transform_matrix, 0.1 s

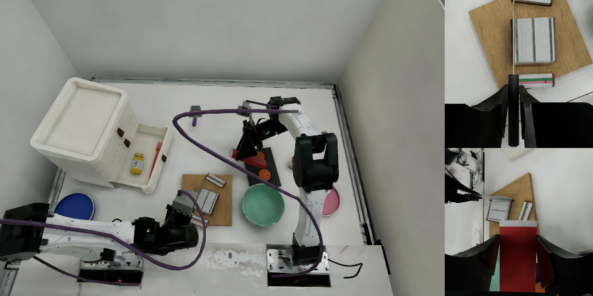R 336 -104 138, -24 88 -41, 78 -8 -62, 50. L 123 68 86, 72 -27 -63, -36 -93 -1, 14. Camera -89 -42 963, 47 0 -88, 3 -100 2
right matrix: 0.582 0.777 -0.240 0.336 0.467 -0.079 0.881 -0.104 0.665 -0.625 -0.409 0.138; gripper: 0.050
left matrix: 0.587 -0.361 0.725 0.123 -0.237 -0.933 -0.272 0.068 0.774 -0.013 -0.633 0.086; gripper: 0.014

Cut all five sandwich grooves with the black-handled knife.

right matrix: 0.584 0.775 -0.240 0.336 0.468 -0.080 0.880 -0.103 0.663 -0.626 -0.410 0.138; gripper: 0.035
left matrix: 0.552 -0.328 0.766 0.130 -0.191 -0.945 -0.267 0.062 0.811 0.001 -0.584 0.092; gripper: 0.000
